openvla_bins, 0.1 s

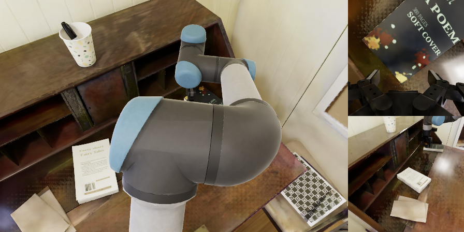R 62 -79 966, 1 59 81, 4 81 -58, 84. Camera 782, 0 -58 -81

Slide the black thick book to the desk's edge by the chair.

128 130 131 128 128 128 254
